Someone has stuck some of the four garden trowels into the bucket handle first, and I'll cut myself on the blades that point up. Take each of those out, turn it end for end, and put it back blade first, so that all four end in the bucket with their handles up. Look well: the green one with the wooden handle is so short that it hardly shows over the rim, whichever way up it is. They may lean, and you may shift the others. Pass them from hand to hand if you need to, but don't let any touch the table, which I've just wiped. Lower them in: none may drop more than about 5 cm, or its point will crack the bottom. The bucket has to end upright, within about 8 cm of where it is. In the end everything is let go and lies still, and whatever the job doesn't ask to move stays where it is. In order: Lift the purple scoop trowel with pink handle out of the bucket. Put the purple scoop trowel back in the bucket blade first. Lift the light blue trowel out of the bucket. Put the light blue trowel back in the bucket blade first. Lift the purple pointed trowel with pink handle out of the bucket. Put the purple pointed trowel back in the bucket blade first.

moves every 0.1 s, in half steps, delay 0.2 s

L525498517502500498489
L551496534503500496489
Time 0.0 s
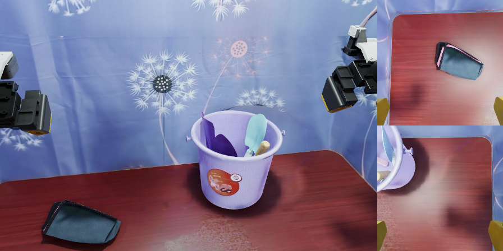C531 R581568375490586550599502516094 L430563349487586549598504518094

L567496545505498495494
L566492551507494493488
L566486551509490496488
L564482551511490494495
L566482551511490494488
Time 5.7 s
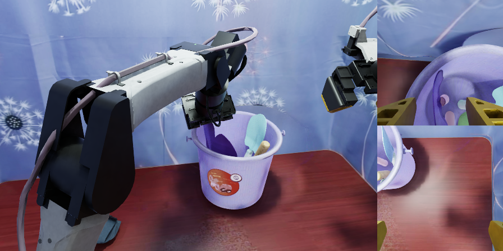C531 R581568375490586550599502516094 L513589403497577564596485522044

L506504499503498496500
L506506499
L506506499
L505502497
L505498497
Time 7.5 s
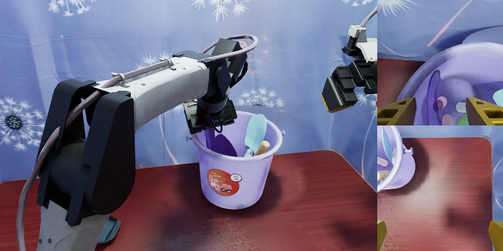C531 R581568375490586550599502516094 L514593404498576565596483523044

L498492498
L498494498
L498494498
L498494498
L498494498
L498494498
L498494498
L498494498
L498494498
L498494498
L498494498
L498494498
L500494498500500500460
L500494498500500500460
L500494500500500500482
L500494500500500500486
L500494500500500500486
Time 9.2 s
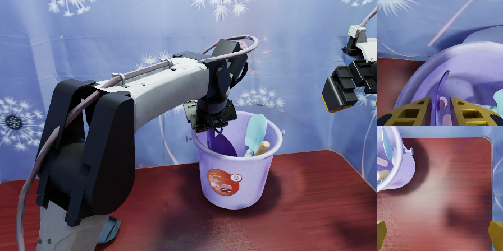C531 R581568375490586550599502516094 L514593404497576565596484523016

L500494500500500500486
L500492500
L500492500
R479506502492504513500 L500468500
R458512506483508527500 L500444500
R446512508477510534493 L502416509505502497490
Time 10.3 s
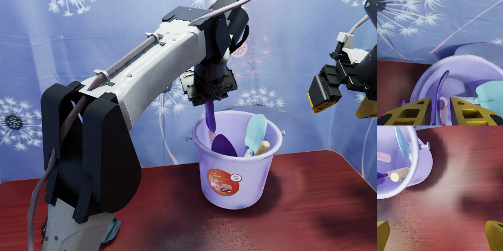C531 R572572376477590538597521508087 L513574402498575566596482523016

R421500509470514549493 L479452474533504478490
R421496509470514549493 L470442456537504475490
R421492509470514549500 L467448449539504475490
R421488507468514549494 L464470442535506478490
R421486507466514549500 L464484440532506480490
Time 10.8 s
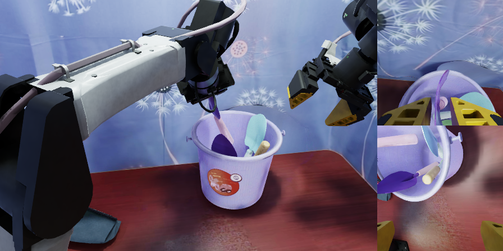C531 R559575378457587525589546494078 L512567400510555583591461515016

R423484508464512550495 L465492438532506480490
R423482508464512550500 L466490434534506480490
R425478510462512548494 L466490431534508480490
R427474511462512548500 L469492429536508480490
R430472513462510548495 L471494429536508480490
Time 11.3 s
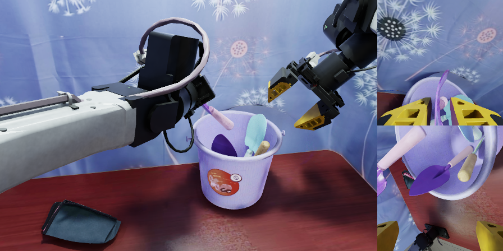C531 R546575380436576512572564475070 L503562386518526595582442500016

R432470516462510548500 L473500428534508482490
R436470514465508546494 L474502432531508486490
R445470512468506541500 L479502441529506489490
R454470508473506536500 L485502452524506492490
R466474506481504527500 L495506473513506498490
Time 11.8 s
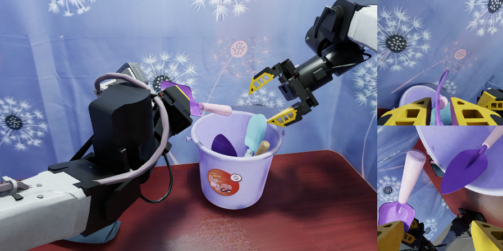C531 R535573383421561502554571456061 L495559372522498598571431483016

R473478503481502523500 L496506479510504500490
R475484503482500519500 L498500479513504498490
R477488506484500519500 L496500477513504498490
R477486504486500518500 L498500479512504500490
R479484502489500516500 L499500484510504500490
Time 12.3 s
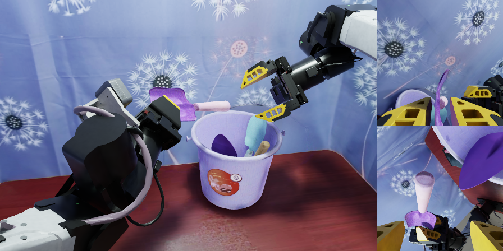C531 R530570384413549497542571444059 L491559364522483596564429473016

R480488500489500514500 L499502484510504502490
R481492503489500514500 L501502484510504502490
R482494501487498514500 L501500484510504502490
R486498499488498512500 L504500489507504503490
R486500499490498510500 L505502495505502505490
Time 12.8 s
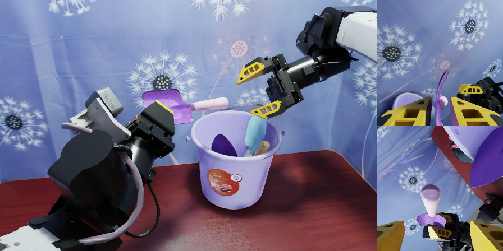C531 R527568385410543497537572441059 L489558360521476595561428468016

R490498498493498507500 L509502498503502505490
R491498496493498507500 L508502500503502505490
R491498496495498507500 L506502499501502504490
R491498496495498507500 L506504501501502506490
R491500496495498505500 L506504501501502506490
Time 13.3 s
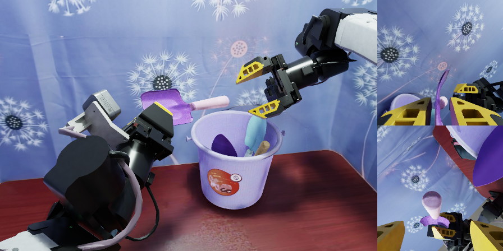C531 R527568385409541496535571439059 L489558359522474594560428466016

R491500496495498505500 L506504501501502506490
R491500496495498505500 L506504501501502506490
R491500496495498505500 L506506501501502506490
R490500498497498506500 L506506501501502506490
R493500497497496506500 L508506501501502506490
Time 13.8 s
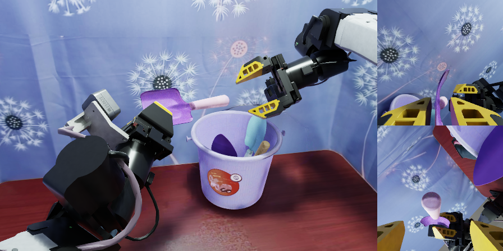C531 R527568385409541496535570438059 L489558359522473594560428466016

R493500497495496505500 L508506501501502506490
R493500497497496506500 L506506501501502506490
R492498499499498506500 L506506501501502506490
R492496499501498506500 L508506501501502506490
R493496497499496506500 L508506501501502506490
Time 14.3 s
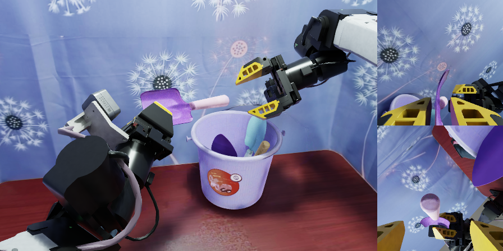C531 R527569385409541495535569437059 L489558359522473594560428466016

R493496495497496506500 L508506501501502506490
R493496495499496506500 L508506501501502506490
R492496499501498506500 L506506501501502506490
R492496499501498506500 L506506501
R493496497499498506500 L506504501
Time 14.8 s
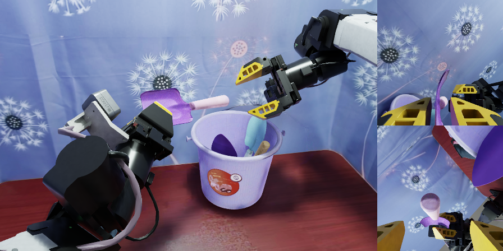C531 R527569385409541495535570437059 L489558359522473594561428466016

R491496494497498506500 L506502501
R491496494497498506500 L506502501
R471504492484492497500 L506502501
R453510491475490491500 L506502501
R450514497478490490500 L508502501
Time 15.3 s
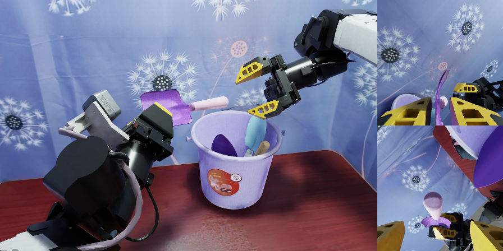C531 R527569386409541496535570438059 L489558359522474594561429466016

R457518500483494491500 L506502501
R468514498489498494500 L506502503
R470512496491498496500 L504502503
R472510497493500497500 L504502503
R476512498493500497500
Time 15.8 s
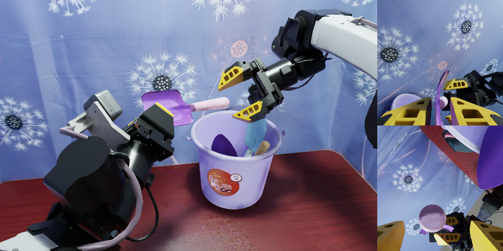C531 R518571384412545486542561432059 L489558359522474594562429465016

R479516494491500496500
R481518492491500496500
R481518492491498496500
R483514493490498498500
R487512493492498499500
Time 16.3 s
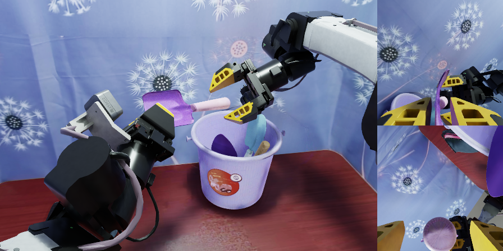C531 R514572384412546485543559432059 L490558359523474594562430465016

R491512496494500499500
R492512499
R494512497494500499500
R495510495494498499500
R495510495
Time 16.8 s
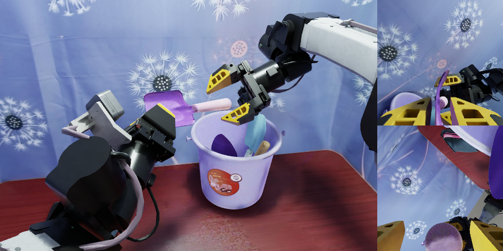C531 R513572384413546484543558431059 L490559359524474594562430465016

R495510495
R495510495
R495510495
R495510495
R495510495
R494508497
R496508497
R498504498
hold
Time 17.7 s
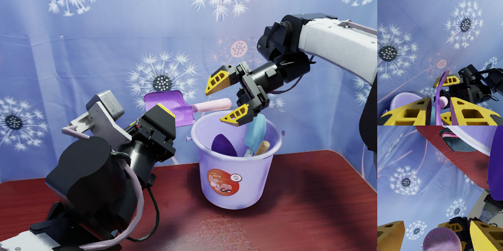C531 R512573384413546483544557431059 L490559359524474594562430465016

hold
R500502498500500500460
R500502498498500500460
R500502498498500500462
R500500500500500500478
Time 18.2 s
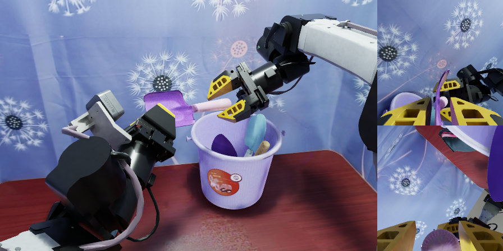C531 R512573383413546483544557430030 L490558359523474594562430465016

R500500500500500500479
R500500500500500500479
R500500500500500500479
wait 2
L500500500500500500524
L500500500500500500524
L500500500500500500518
hold
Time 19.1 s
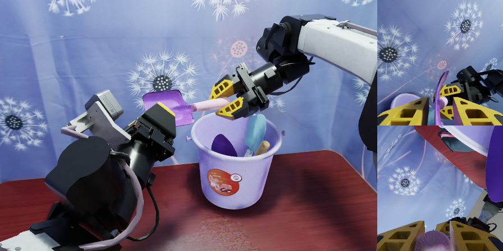C531 R512574383413547483544556430022 L490558359523473594562430465029

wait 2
L494504489483498503507
L486506477468498506507
R504488513515500497490 L478480463467496502500
R509478528530500493490 L475456461472492495500
R515470541545500488490 L485462461471490494500
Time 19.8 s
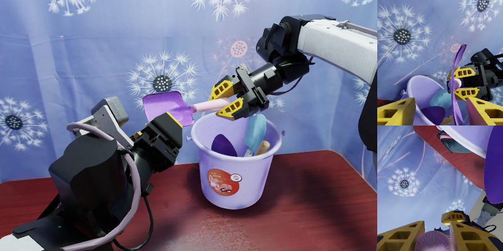C531 R512574383414548483545556430022 L490565357526493596569431476045

R517466548552500485490 L493472460466488496500
R521470551554502482490 L494490454467480500500
R524474555555502480490 L493504452471472501500
R524476555553502479490 L469524480479462502500
R524474555553502479490 L447538512483454503500
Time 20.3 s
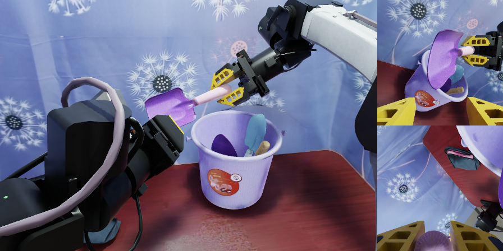C531 R513570389416554493548567444022 L490564348525520595575434494045

R522480545542502483490 L447532521489460502500
R526478546546502482490 L465512514496474497500
R527474552550502481490 L476496508501482496500
R532468557555500480490 L481492505503486496500
R534464557557500478490 L483490505503488496500
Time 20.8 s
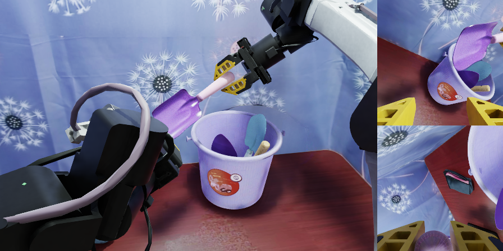C531 R516567398423563509557575465022 L487573347509536593578439516045

R541466554557500476490 L485490503503490496500
R545466553558500474490 L485490503502490498500
R549466552558498472490 L487490504502490498500
R552462548559498470490 L487490504502490498500
R553466545557496468490 L487488504504490499500
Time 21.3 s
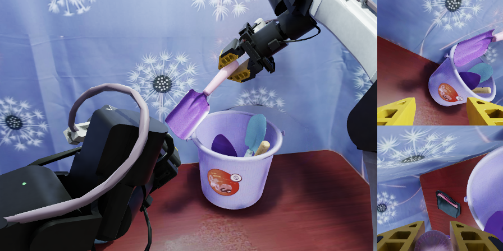C531 R519563405429566525565575488022 L487573347508536593577439517045

R551468540555494466490 L485486503504492499500
R546468535554492463490 L487486504505492497500
R541466532554490463490 L487488504502492498500
R529474528550486461490 L489490504502492498500
R520480524549484458490 L489490502502492498500
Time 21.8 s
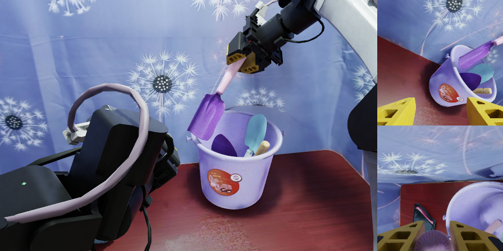C531 R526562412439569539578561515022 L486573347507536593577439518045

R502490521545482456490 L489488502503492496500
R484504517539480454490 L489488502505492497500
R471514515535482454490 L489488502505492497500
R470518521531484457490 L489488502502492498500
R482514521527490464490 L489490504502492498500
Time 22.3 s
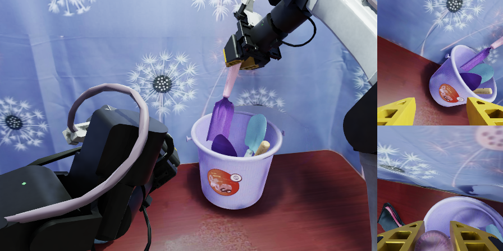C531 R524563414449572546585536538022 L486573347507536593577439518045

R496514520525492462490 L489488504502492498500
R507512518526492460490 L489488502505492497500
R511510516523494466490 L489486502505492497500
R515516517517498477490 L489488502505492497500
R519516516511502484490 L489490504502492498500
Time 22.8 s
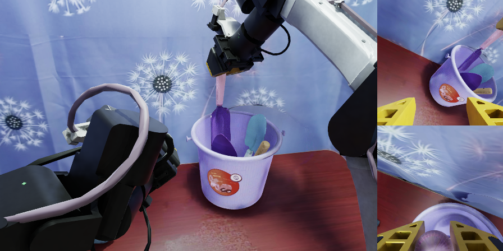C531 R518568415458576549585512552022 L486573347507536593577439518045

R521508508510504490490 L489490504502492498500
R521488506513504494490 L489488504503492496500
R522478500513504496490 L489488502505492497500
R523468498514506499490 L489488502505492497500
R522458500518506501490 L489488502502492498500
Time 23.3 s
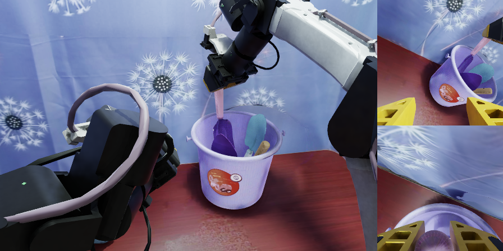C531 R518577417464580547584506554022 L486573347507536593577439518045

R522456500516506501490 L489490504502492498500
R522454500514506499490 L489488504505492497500
R520454502514506499490 L489486502505492497500
R520454502514506499490 L489488502503492496500
R520454502514506499490 L489488504503492496500
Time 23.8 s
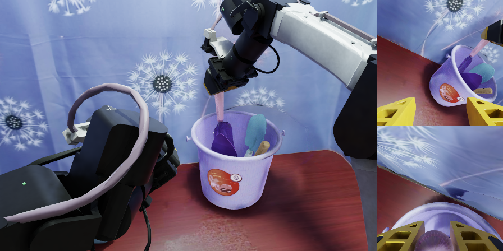C531 R518579416463580548584506554022 L486573347507536593577439518045

R520454502514506499490 L491488504505492497500
R520454502514506499490 L491488502504492499500
R520454502514506499490 L489488502502492498500
R518458501514504501490 L489488504503492496500
R512466502510504502490 L489486504505492497500
R507482503506502501490 L489486502505492497500
R503498507 L491488502505492497500
R503500507 L491488504505492497500
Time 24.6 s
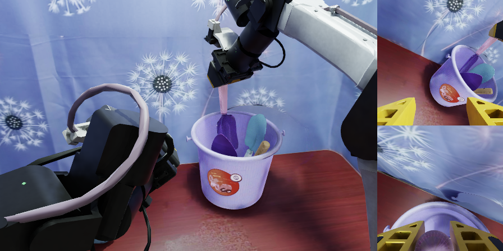C531 R520573416465577553585503553022 L486573347507536593577439518045

R503500507 L489488504503492496500
R503500507 L489488504503492496500
R501500506 L491488502503492496500
R501500506 L491488502505492497500
R501500504 L489486502505492497500
R501500506 L489488504505492497500
R501500504 L489488504502492498500
R501500504 L489488504502492498500
R501500504 L491488502505492497500
R501528504 L489486502505492497500
R502558502 L489488502505492497500
R505580493 L489488504503492496500
R508578491493500497490 L489490504502492498500
R507562493 L489488502503492496500
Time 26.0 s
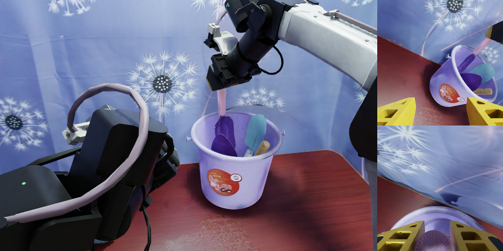C531 R520578417464575555585502553022 L486573347507536593577439518045

R505536495 L489488502505492497500
R505526495 L491488502505492497500
R505522497 L489490504502492498500
R505526495 L489490504502492498500
R507528495 L489488502505492497500
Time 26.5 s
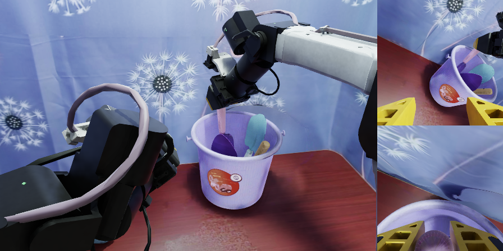C531 R520588416465577553585502553022 L486573347507536593577439518045

R507526497 L491488502505492497500
R505524497 L489488502503492496500
R505522497 L489490504502492498500
R507522497 L489488504502492498500
R507516497 L491488502505492497500
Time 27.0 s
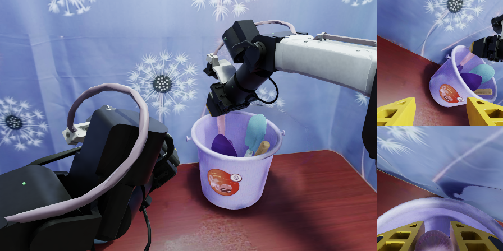C531 R520592416465577553584502553022 L486573347506536593577439518045

R507510497 L489486502505494497500
R506504499 L489488502505492497500
R504502499 L491490502502492498500
R504502499 L491490502502492498500
R504502499 L489488504503492496500
R504502499 L487486504505492497500
R506502499 L489486502505492497500
R504502499 L491488502502494498500
R504502499 L491490502502492498500
R504502499 L491488502503492496500
R504502499 L489488502505492497500
R504502499 L487486504505492497500
R504504499 L489488504504492499500
R504504501 L491490502502492498500
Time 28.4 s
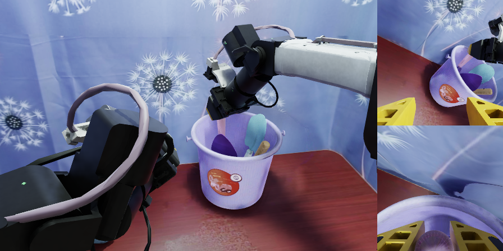C531 R520594416465577553584502554022 L486573347506536593577439518045

R504504501 L491490502502494498500
R504502501 L489486504505492497500
R504502501 L489488502505492497500
R504502501500500500538 L491488502502494498500
R504502501500500500538 L489490504502492498500
R504502501500500500527 L491488502502492498500
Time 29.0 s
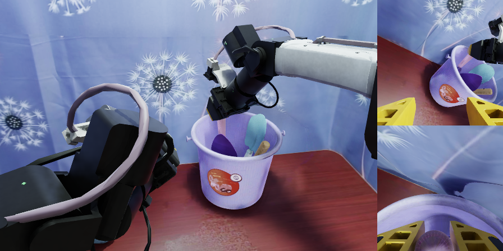C531 R520594415465577553584502554026 L486573347506536593577439518045

R504508501 L491488502505494497500
R504510501 L489486502505492497500
R502510500 L489488502505492497500
R510480492493502503500 L491490504502492498500
R517454483491504504500 L489490504502492498500
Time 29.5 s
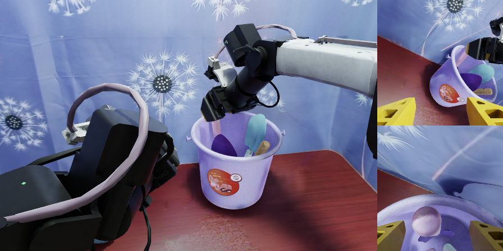C531 R520594416464576554584502554058 L486573347506536593577439518045

R540418481490510510500 L489488502505492497500
R554388484493512517500 L489486502505494497500
R567398490494516519486 L489488502503492496500
R568424495494514519486 L491490502502492498500
R562452495489512516493 L491490502502494498500
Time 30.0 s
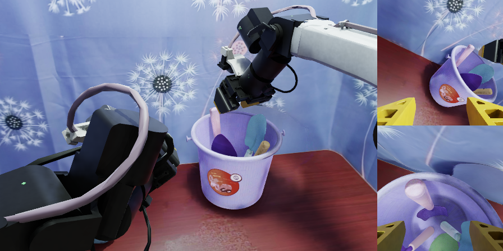C531 R528587411467582548586505550058 L486573347506536593577439518045

R558478497485512513486 L489488504504492499500
R549488499487512514486 L489488502504492499500
R541496500488510512493 L491488502503494496500
R531496498490508512500 L489488504503492496500
R522492500492506511500 L491490502502492498500
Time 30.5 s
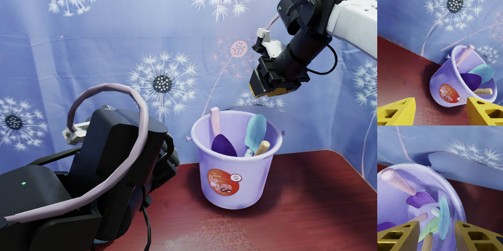C531 R546578409468583546591515538031 L486573347506536593577439518045

R506500501494502509500 L491488502502494498500
R495504503499500508500 L489486502505494497500
R487512504499500506500 L489486502505492497500
R488520500497500506500 L491490502502494498500
R488522498495500505500 L491490502502494498500
